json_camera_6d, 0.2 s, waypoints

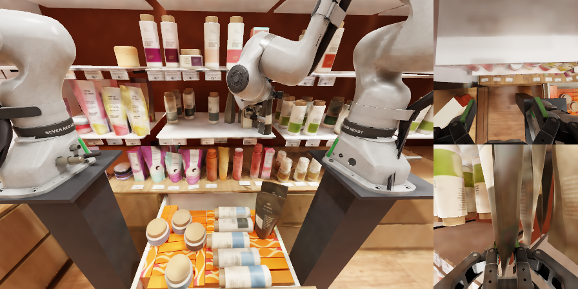R 242 -218 684, 55 -13 82, -82 -29 50, 23. L -699 -354 432, -1 55 84, 100 -2 3, 91. Camera 851, 1 -89 -46
{"right": {"position": [0.242, -0.218, 0.684], "rotation": [-0.170, 0.949, 0.267, -0.815, -0.287, 0.502], "gripper": 0.023}, "left": {"position": [-0.699, -0.354, 0.432], "rotation": [-0.037, -0.835, 0.548, 0.999, -0.025, 0.030], "gripper": 0.091}}

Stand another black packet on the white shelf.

{"right": {"position": [0.247, -0.218, 0.686], "rotation": [-0.176, 0.951, 0.256, -0.821, -0.285, 0.495], "gripper": 0.000}, "left": {"position": [-0.699, -0.354, 0.432], "rotation": [-0.037, -0.835, 0.548, 0.999, -0.025, 0.030], "gripper": 0.091}}
